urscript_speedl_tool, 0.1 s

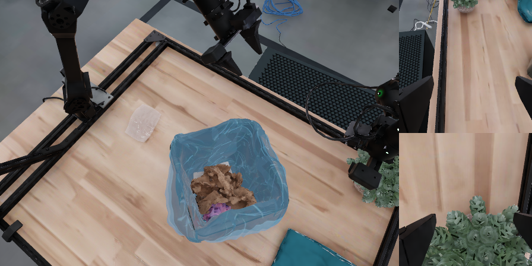R 388 612 197, 0 100 0, 58 0 82, 79. L 110 497 416, 59 66 -46, -62 0 -78, 79. Camera 710, -1 91 41, 100 1 0

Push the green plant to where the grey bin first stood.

speedl(in_tool([0.020, -0.004, -0.049, 0.00, 0.00, 0.00]), a=5) # right
rq_move(1) # right
speedl(in_tool([0.000, 0.000, 0.000, 0.00, 0.00, 0.00]), a=5) # left
rq_move(1) # left
